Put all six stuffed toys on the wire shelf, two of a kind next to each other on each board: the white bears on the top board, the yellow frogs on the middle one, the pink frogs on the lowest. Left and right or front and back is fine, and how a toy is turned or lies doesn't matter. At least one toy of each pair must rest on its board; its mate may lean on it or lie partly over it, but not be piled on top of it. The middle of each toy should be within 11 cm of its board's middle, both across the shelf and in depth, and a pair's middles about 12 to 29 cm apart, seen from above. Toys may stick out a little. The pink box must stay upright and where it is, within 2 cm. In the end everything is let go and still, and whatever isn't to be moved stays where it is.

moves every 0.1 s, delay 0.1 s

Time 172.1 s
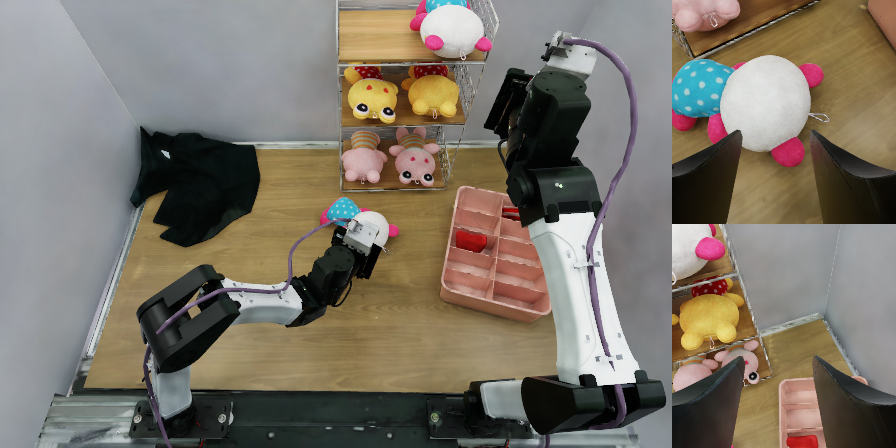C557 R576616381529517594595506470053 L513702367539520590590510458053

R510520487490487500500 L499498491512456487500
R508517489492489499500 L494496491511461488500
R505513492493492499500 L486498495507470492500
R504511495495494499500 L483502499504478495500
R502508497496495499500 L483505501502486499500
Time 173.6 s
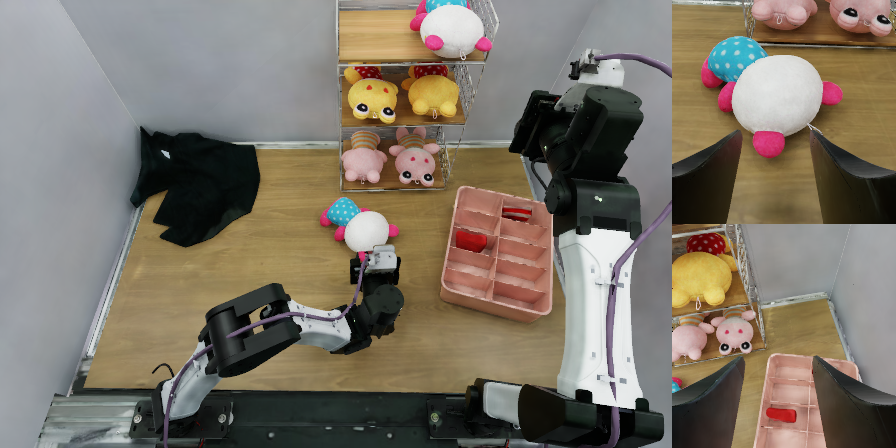C557 R581621376516526595598504482053 L514701363497504600600499503053

hold
hold
hold
hold
hold
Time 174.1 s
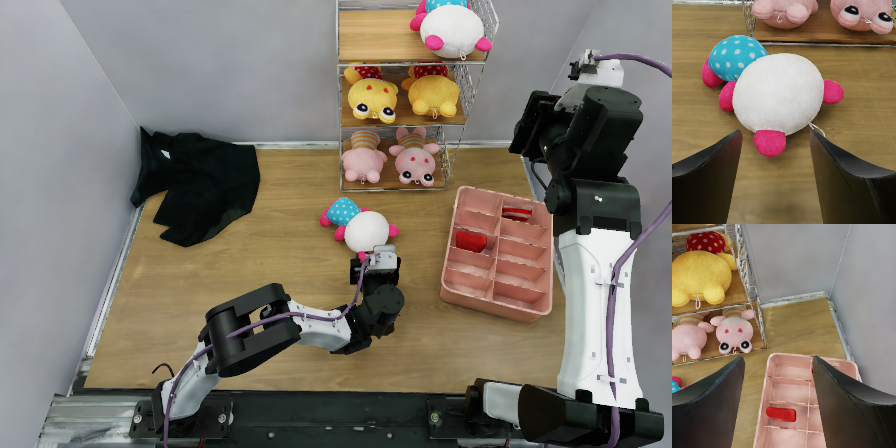C557 R581621376516526595598504482053 L514702363497504600600500503053

L498504502
L497509503
L493525506500502501500
L489540510499504501500
L490543515500504500500
L491538522500503500500
L495522522501503498500
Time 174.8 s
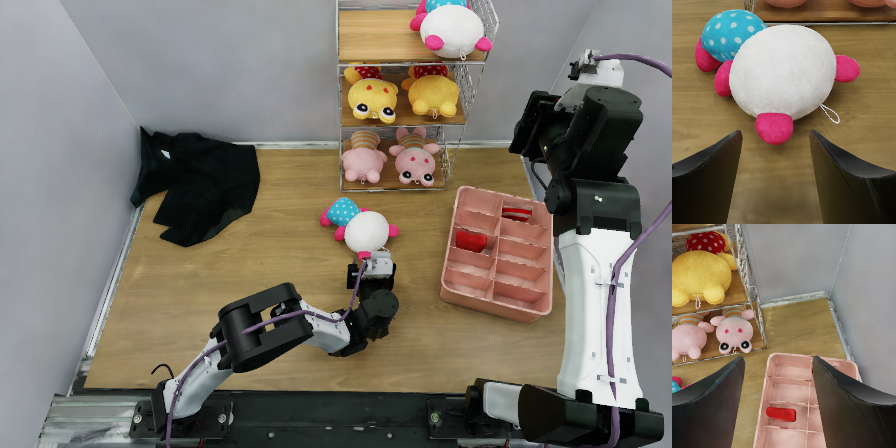C557 R581621376516526595598504482053 L511715366498506600600504502053

L500508519502503497500
L505496512502503495500
L507492508502503495500
L506492505502502496500
L504493504502502497500
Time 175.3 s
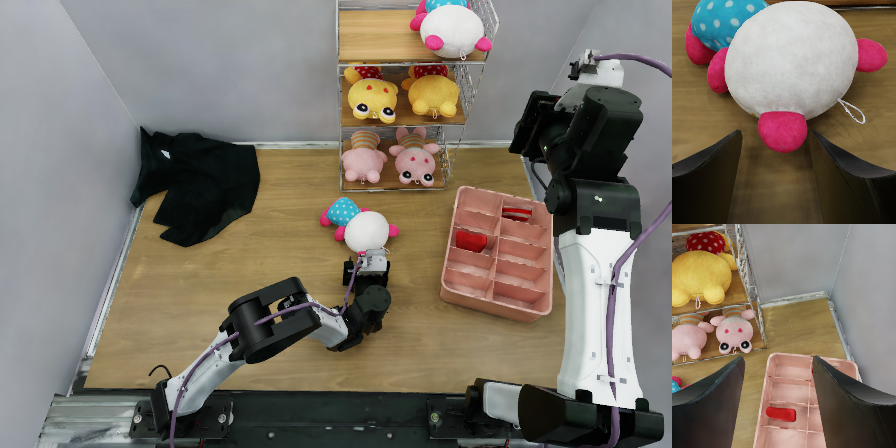C557 R581621376516526595598504482053 L511719369499506600600504500053

L503493504502501497500
L503494504502501497500
L502495504502501497495
L501496503501501498495
L500499502500500499490
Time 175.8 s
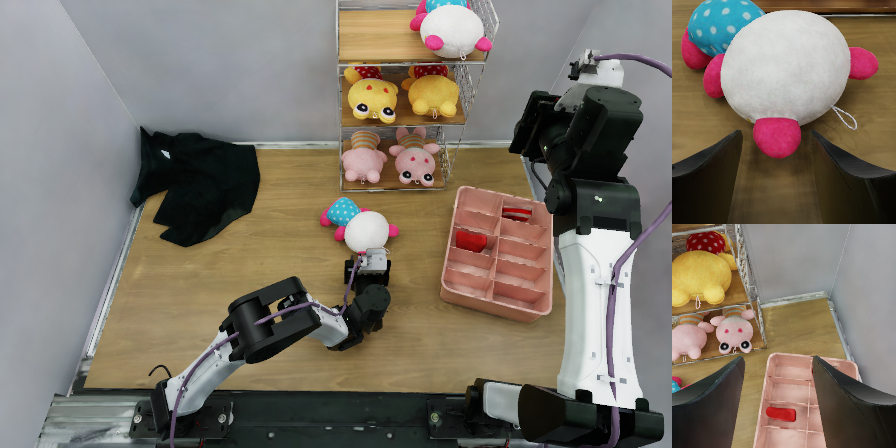C557 R581621376516526595598504482053 L512717370501505600600501499049

L500500501500500500490
L500501500500500500490
L500501500500500500490
L500501500500500500490
L500501500500500501490
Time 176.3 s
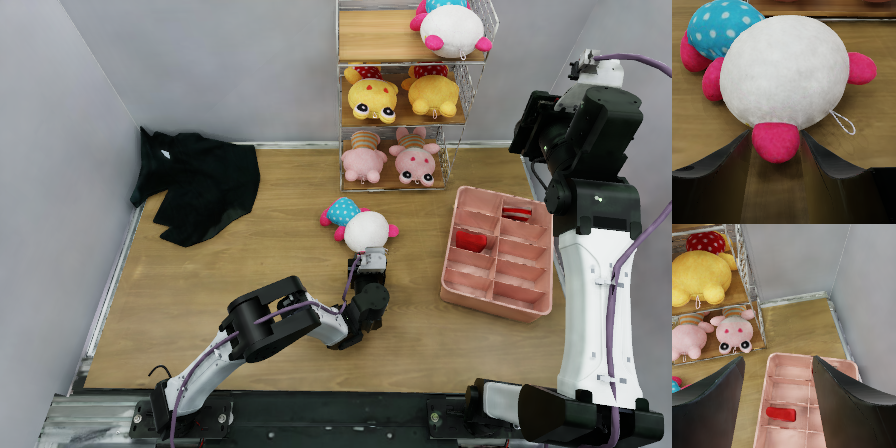C557 R581621376516526595598504482053 L512717370501505600600500499034

L500501500500500500490
L500501500500500500490
L499501500500500500490
L500501500500500500505
hold
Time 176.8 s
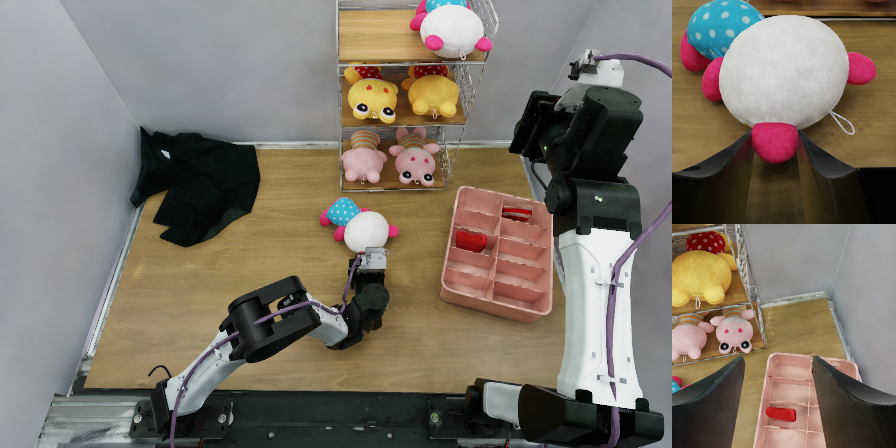C557 R581621376516526595598504482053 L512717370501505600600500499031

hold
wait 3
L500498500500500500490
L500495500
L500482499
L500469498499500501490
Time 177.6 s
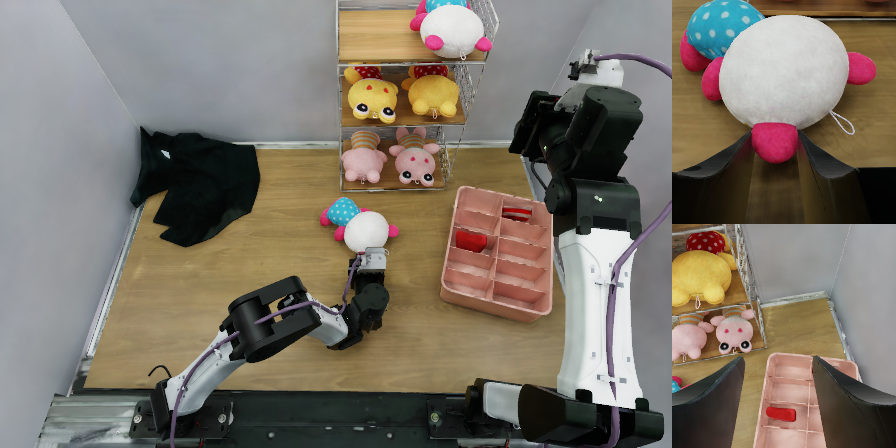C557 R581621376516526595598504482053 L512717370501504600600500499031

L502447494498503501490
L505424489498505501490
L509404484499508500490
L509400481499510501490
L513406476501512505490
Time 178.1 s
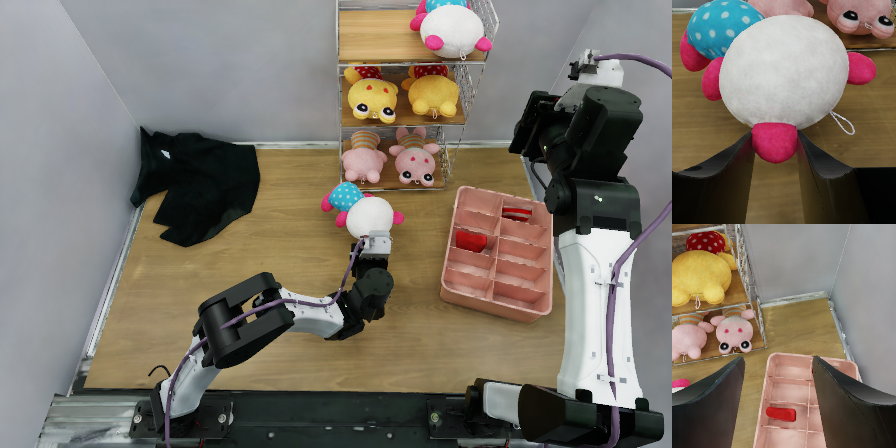C557 R581621376516526595598504482053 L513693370505505600600500495030

L518411475502513508490
L520410477506513510490
L519406479509512510490
L514400487512511508490
L510396493514511507490
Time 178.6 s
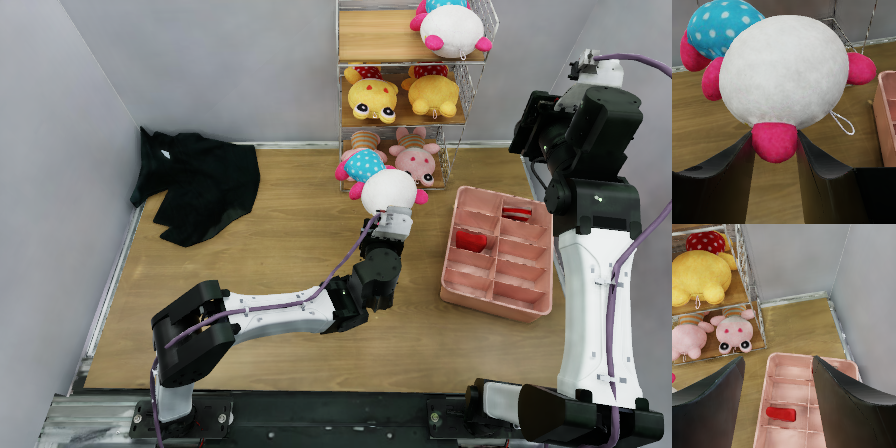C557 R581621376516526595598504482053 L521662364518499598598509482030

L503392501515513505490
L496391505516515504490
L488394510516518503490
L481398515516519502490
L483412521515522501490
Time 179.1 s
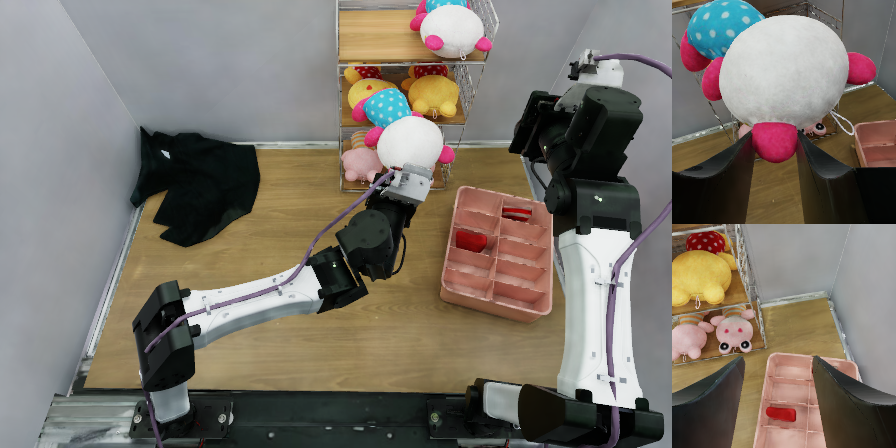C557 R581621376516526595598504482053 L521629369533484593594516470030

L490424524515525501490
L497446528512524501490
L500464531510521502490
L503480532506517502490
L506496534503513502490
